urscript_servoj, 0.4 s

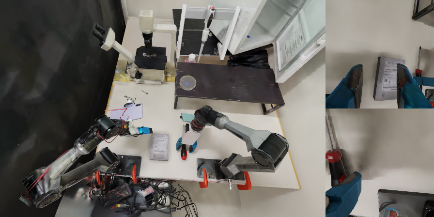R joints 43 82 -47 12 62 176, 89 -83 22, -21 10 -97, -3 -99 -10, 57. L joints -39 46 -44 0 64 85, 141 138 117, 33 -29 -90, 13 -93 34, 64. Camera -124 40 899, 46 1 -89, 5 -100 2
servoj([0.7568, 1.4392, -0.8238, 0.2167, 1.0880, 3.0749]) # right
rq_move(153) # right
servoj([-0.6852, 0.8058, -0.7695, -0.0024, 1.1106, 1.4901]) # left
rq_move(140) # left

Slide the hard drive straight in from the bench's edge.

servoj([0.6888, 1.2088, -0.8134, 0.2555, 1.1731, 3.0212]) # right
rq_move(152) # right
